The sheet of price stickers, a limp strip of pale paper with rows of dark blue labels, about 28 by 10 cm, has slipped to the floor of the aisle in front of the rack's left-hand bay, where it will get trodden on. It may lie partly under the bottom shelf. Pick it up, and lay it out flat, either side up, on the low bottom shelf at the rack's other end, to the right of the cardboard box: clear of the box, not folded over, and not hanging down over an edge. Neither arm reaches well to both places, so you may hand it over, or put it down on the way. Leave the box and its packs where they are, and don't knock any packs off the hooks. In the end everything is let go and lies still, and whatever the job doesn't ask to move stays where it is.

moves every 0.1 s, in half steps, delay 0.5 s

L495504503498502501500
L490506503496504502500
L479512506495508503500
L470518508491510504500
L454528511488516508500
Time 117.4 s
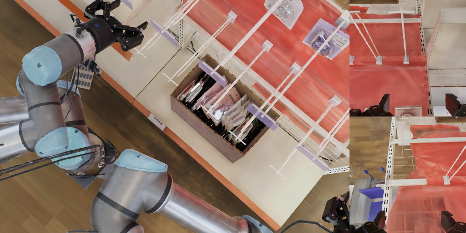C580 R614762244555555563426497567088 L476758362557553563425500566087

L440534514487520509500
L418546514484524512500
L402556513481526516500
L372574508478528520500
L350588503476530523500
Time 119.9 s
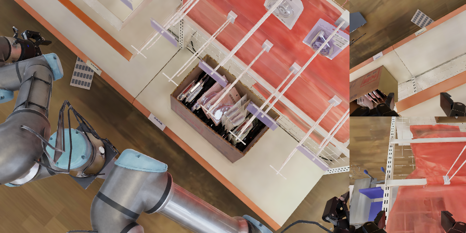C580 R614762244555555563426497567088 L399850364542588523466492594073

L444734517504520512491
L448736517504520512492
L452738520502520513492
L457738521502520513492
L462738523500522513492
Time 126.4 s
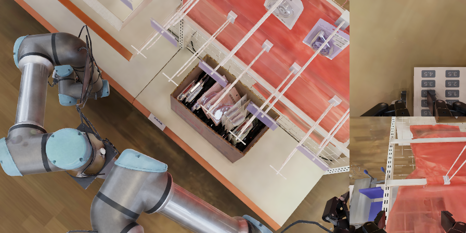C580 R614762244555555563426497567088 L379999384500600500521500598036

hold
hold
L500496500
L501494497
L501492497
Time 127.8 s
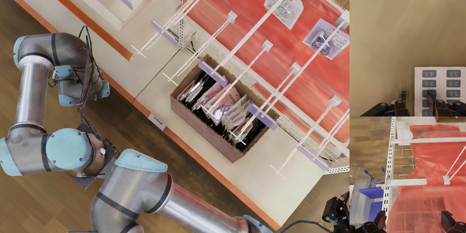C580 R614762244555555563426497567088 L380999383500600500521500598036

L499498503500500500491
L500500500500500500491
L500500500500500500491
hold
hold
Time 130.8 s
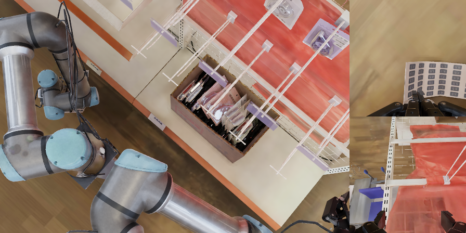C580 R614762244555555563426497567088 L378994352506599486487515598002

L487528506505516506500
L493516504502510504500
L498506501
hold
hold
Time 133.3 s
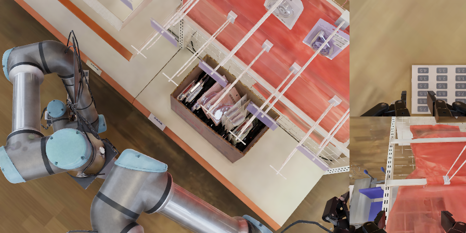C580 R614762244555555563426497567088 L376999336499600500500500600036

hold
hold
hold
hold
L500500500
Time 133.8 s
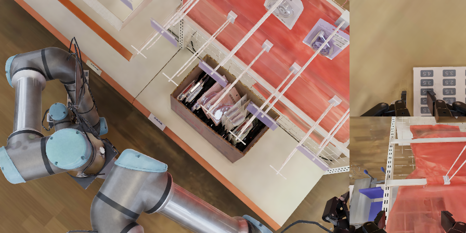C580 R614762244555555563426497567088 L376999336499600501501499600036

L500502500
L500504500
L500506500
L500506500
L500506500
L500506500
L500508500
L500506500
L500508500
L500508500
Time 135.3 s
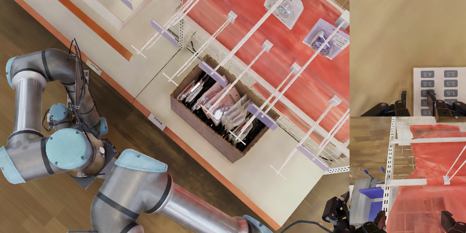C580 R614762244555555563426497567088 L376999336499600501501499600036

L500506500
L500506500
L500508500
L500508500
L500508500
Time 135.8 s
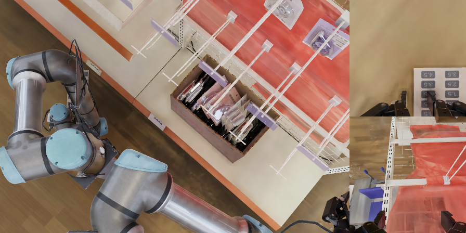C580 R614762244555555563426497567088 L376999336499600501501499600036

L500500500
hold
hold
L500496500
L500494500
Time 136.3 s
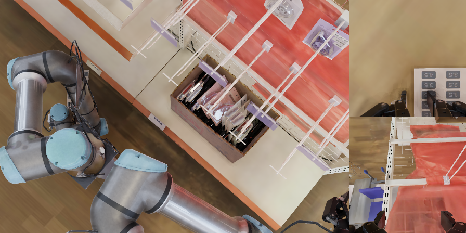C580 R614762244555555563426497567088 L376999336499600501501499600036

L500492500
L499494503
L499494503
L499494503
L499494503500500500464
L499496503500500500464
L499496503500500500464
L499498503
L499498503500500500479
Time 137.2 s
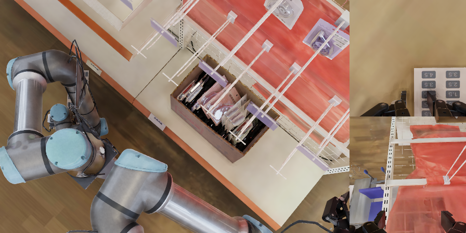C580 R614762244555555563426497567088 L376999336499600501501499600036

L499498503500500500491
L499498503500500500491
L499500503500500500491
L500500500
hold
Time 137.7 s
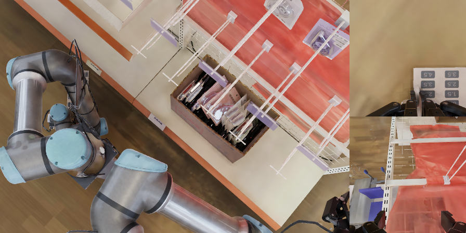C580 R614762244555555563426497567088 L376999336499600501501499600009

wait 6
L500490500
L500478500
L501456502
L499438507
L500414509498500501491
L500396509496500500491
L500374513494500501491
L499358516493500499491
L499348521491500500491
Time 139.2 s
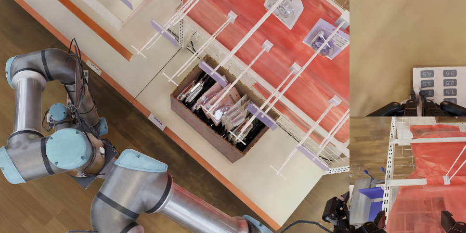C580 R614762244555555563426497567088 L376999336499600501501499600009

L500340522491500500491
L500338527491500500491
L501338529491500500491
L501338533491500500491
L501338538491500500491
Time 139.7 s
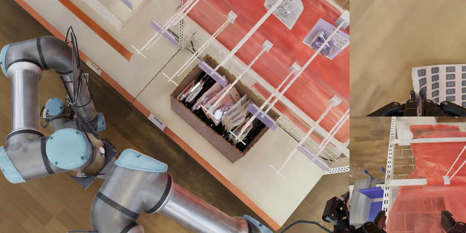C580 R614762244555555563426497567088 L376999337499600498501502600009

L500342540491500500491
L501348542491500500491
L500362540491500500491
L502374539491500500491
L501396533491500500491
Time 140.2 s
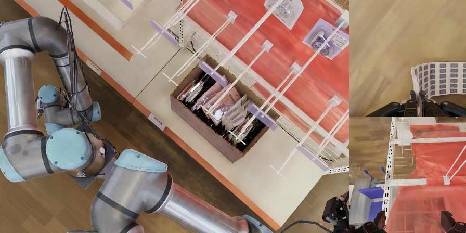C580 R614762244555555563426497567088 L376990341500600494501506600009

L501412529494500501491
L501440520
L500460513
L502478508
L500488504
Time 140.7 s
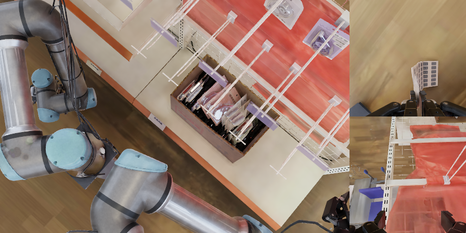C580 R614762244555555563426497567088 L376969348500599489501511599009

L501494502
L501496502
hold
hold
hold
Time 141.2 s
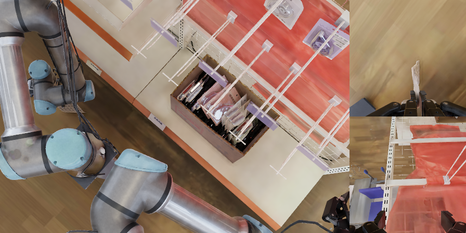C580 R614762244555555563426497567088 L376960350500599487501513599009

hold
L503500496496494497491
L507498492494488496491
L513498487488478495491
L520496481486470494491
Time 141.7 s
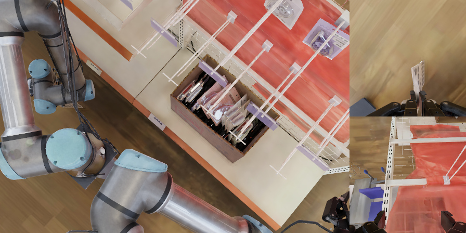C580 R614762244555555563426497567088 L376959351499599487501513599009

L528494475482458491491
L534494470479450488491
L545492464477440485491
L552492461475434481491
L560492459473430478491
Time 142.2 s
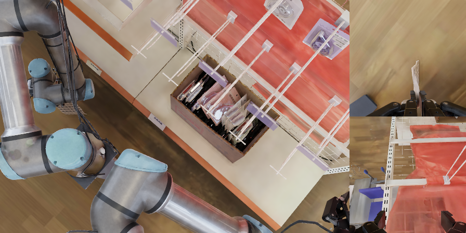C580 R614762244555555563426497567088 L377959350501599484497516599009

L564492457474428475491
L573494457476426474491
L579494456477426471491
L594498456480426470491
L607504454483426466491
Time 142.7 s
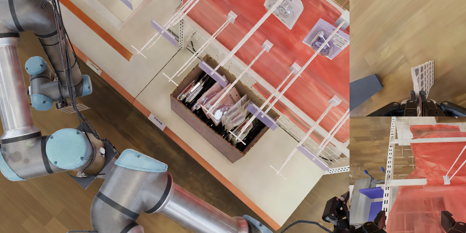C580 R614762244555555563426497567088 L383958345513596475472528592009

L624508454489430465491
L637512457495434467491
L649512462498448474491
L655508466500460482491
L658504473496476493491
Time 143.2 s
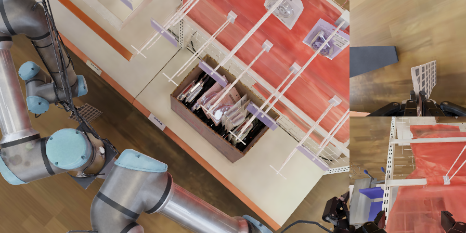C580 R614762244555555563426497567088 L393957339534590473448542574009

L660502476495488503491
L654500477493500512491
L649500477489508519491
L643500474489514523491
L639500469488516526491
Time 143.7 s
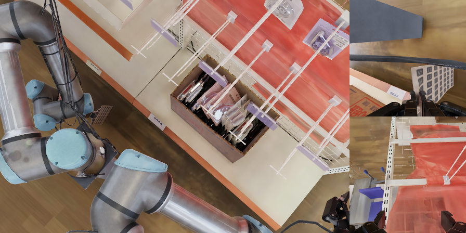C580 R614762244555555563426497567088 L415959333556582486433554551009

L637500461488518526491
L637500452486520527491
L641500437486520525491
L641502424486520525491
L645502406486518521491
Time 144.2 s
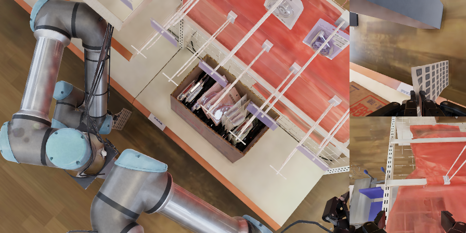C580 R614762244555555563426497567088 L438959330550585482430552549009

L649502390485518519491
L654502374485516514491
L660502363484514512491
L659502352484510508491
L660500345484508504491
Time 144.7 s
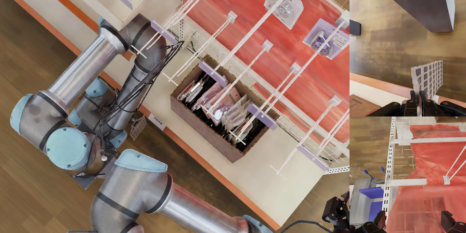C580 R614762244555555563426497567088 L460959323536589472428546553009

L659496339482504495491
L657494335484500490491
L647486338482496482491
L639478344482494478491
L622470359483492475491
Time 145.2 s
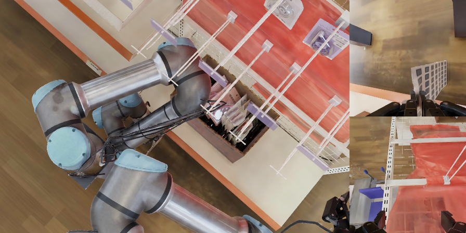C580 R614762244555555563426497567088 L483959305527589462429545555009

L608464375485492474491
L585464397488492475491
L570466416489492478491
L546476444492494484491
L527484464495496489491
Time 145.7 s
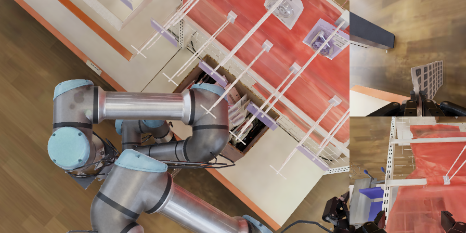C580 R614762244555555563426497567088 L507957282532583455432553550009

L513492482497498495491
L506498490
L503500496
hold
hold
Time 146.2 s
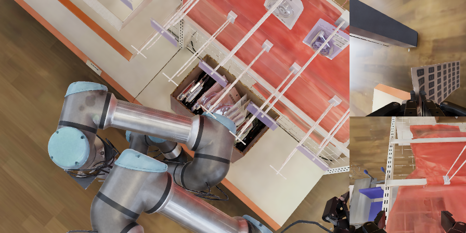C580 R614762244555555563426497567088 L520952267543576452437564544009

hold
hold
hold
L510492488497498495491
L520482477496496491491
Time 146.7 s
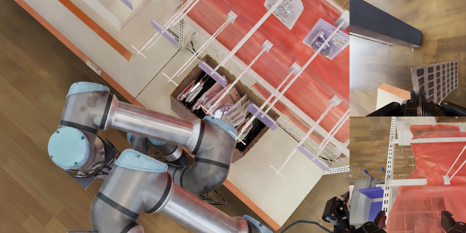C580 R614762244555555563426497567088 L521951265545575451438565543009

L539464456491494482491
L555446439488490475491
L576420424481486462491
L594396415477480453491
L618382419473474442491
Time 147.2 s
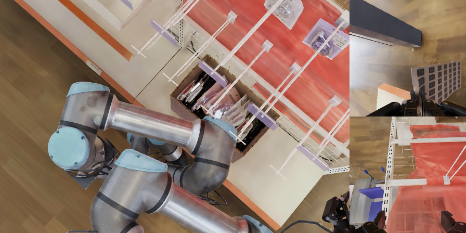C580 R614762244555555563426497567088 L521951265545575451438566543009

L636372428470470435491
L660388454470468435491
L681404477472468436491
L696436503477470449491
L708458519481470458491
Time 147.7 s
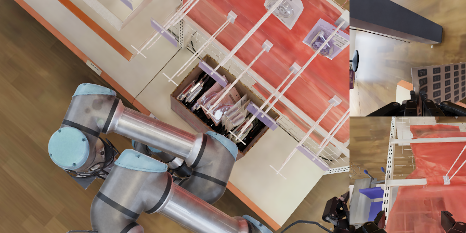C580 R614762244555555563426497567088 L531942256559563450447577535009

L716478531487470469491
L721490536491470478491
L724496532495468485491
L724496529496468491491
L725496522497466495491
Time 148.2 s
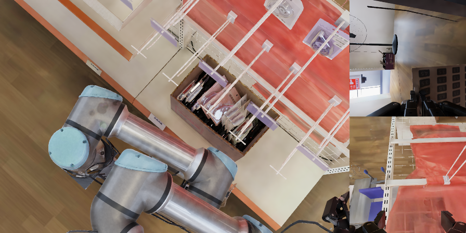C580 R614762244555555563426497567088 L555928249583533454471594516009

L727494517499464498491
L727492512500462500491
L726492511501460502491
L726494511501462502491
L725498513499462503491
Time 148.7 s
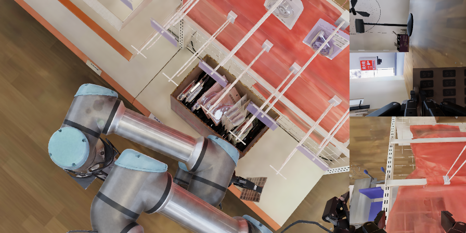C580 R614762244555555563426497567088 L588927254592521467480598508009

L716508518500466504491
L710514523500468504491
L690516527501472506491
L673516528501476506491
L640516526500482504491
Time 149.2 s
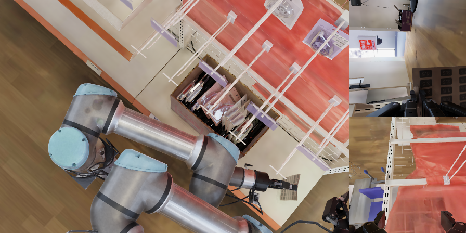C580 R614762244555555563426497567088 L622927256597521486479598504009

L614514524500486504491
L562514521499492503491
L518514518499494503491
L465518515
L427524514
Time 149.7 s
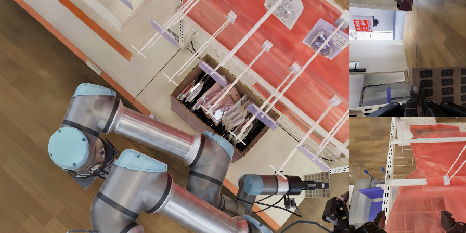C580 R614762244555555563426497567088 L650929258597523500477597500009

L402534513
L387540511
L385566512
L387586511499500503491
L392602511499500507491
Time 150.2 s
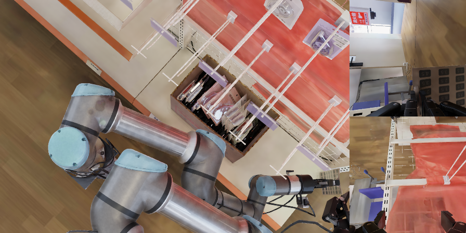C580 R614762244555555563426497567088 L662932261597525506475597499009

L392618511499500512491
L389622510499500516491
L385620512498500519491
L383620511500500522491
L381620512499500525491
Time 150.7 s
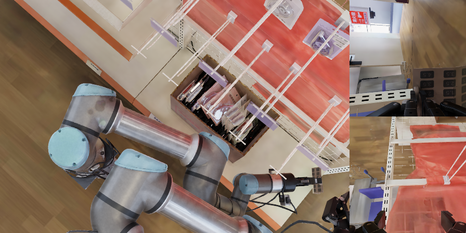C580 R614762244555555563426497567088 L645940264597525506475597498009

L381618512498500528491
L379616513499500530491
L377616514498500532491
L377614512499500534491
L368604514498500537491
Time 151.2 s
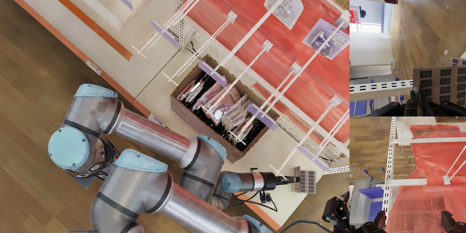C580 R614762244555555563426497567088 L630956265595532506468595498009

L362596515497500539491
L362586515497500539491
L368574512496500538491
L393564509498500532491
L412560508498500528491
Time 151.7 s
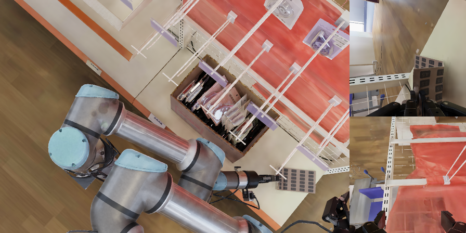C580 R614762244555555563426497567088 L610976267588547506453588497009

L442544504498500519491
L465528502499500512491
L482516500499500507491
L489508501
L494506501
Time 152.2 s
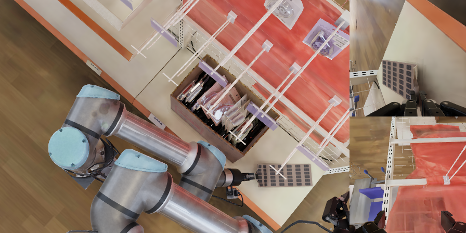C580 R614762244555555563426497567088 L590989269577564505436577496009

L496502500
hold
hold
hold
L504498498
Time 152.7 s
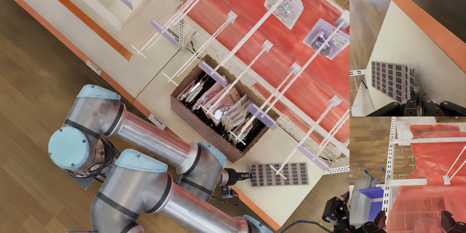C580 R614762244555555563426497567088 L585993270573568505432573496009

L504498498
L504498498
L504498498
L504498498
hold
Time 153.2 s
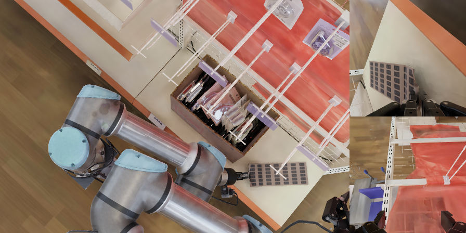C580 R614762244555555563426497567088 L584994270572569505431572496009

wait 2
L498500501500500500528
L496498502500500500528
L482486500500500500528
L469472500500500500528
L437446495500502500516
L412422490
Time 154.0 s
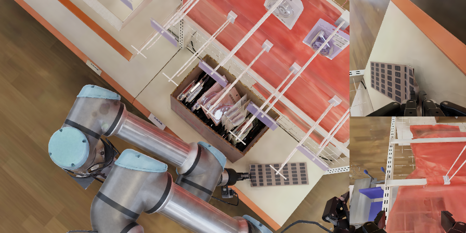C580 R614762244555555563426497567088 L585993270572569504431573496009

L388406482501506497500
L376396475500510496500
L384406473501512493500
L397420473499512494500
L428444480500510496500
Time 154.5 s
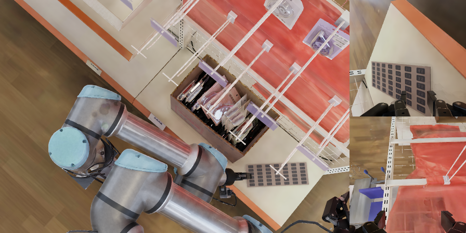C580 R614762244555555563426497567088 L581990269572569504431573496037

L454466487500506496500
L475480495
L487490497
L494496501
L495500503
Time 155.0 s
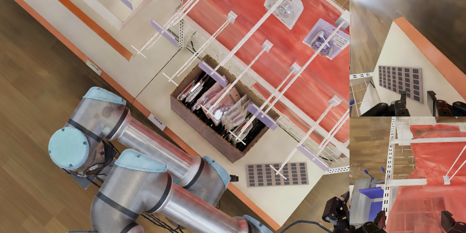C580 R614762244555555563426497567088 L565977266574567501433574499037

L496502502
L496502502
L496502502
hold
hold
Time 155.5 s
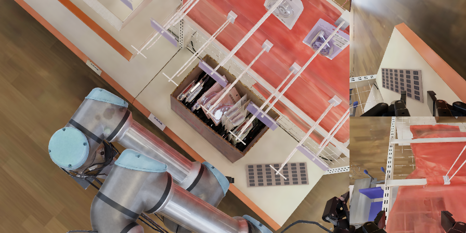C580 R614762244555555563426497567088 L561973264575566499434575501037

hold
hold
hold
hold
hold
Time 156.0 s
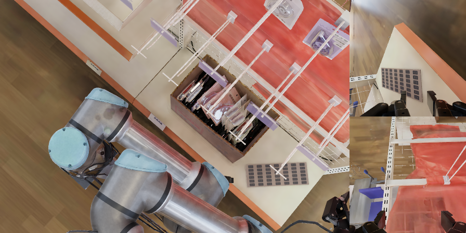C580 R614762244555555563426497567088 L560973265575566499434575501037

hold
hold
hold
hold
hold
